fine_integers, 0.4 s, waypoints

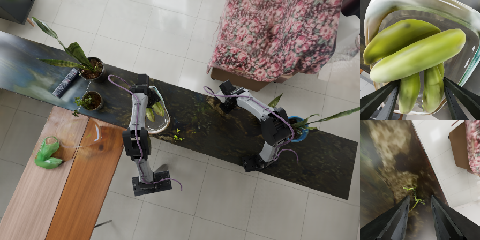R 336 -195 14, -2 0 -100, 54 -84 -1, 39. L 424 245 71, -1 0 -100, 43 -90 0, 78. Camera 145 124 1134, 15 -3 -99, -19 -98 0
33635,-19509,1406,-30097,-8869,311,3928,42388,24465,7081,-30644,-6913,211,7783

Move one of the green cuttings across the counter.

33701,-19486,1328,-30097,-8867,275,3818,42255,24641,10344,-30587,-6901,268,3678
